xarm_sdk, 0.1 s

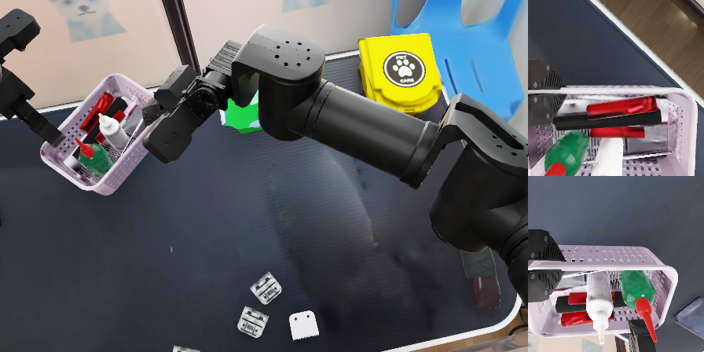R 536 194 101, 19 52 -83, 57 63 52, 9. L 529 375 98, -13 -13 -98, -66 -73 18, 3. Camera 161 45 815, 33 -4 -94, -13 -99 0
right.set_servo_cartesian([535.8, 193.9, 100.8, 147.9, -10.3, 144.2])
right.set_gripper_position(69)
left.set_servo_cartesian([529.1, 375.5, 98.4, 169.7, 0.4, -42.1])
left.set_gripper_position(26)

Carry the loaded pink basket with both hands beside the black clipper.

right.set_servo_cartesian([528.0, 178.2, 135.5, 147.5, -10.2, 144.3])
right.set_gripper_position(0)
left.set_servo_cartesian([522.5, 359.7, 133.3, 169.9, 0.0, -42.2])
left.set_gripper_position(0)
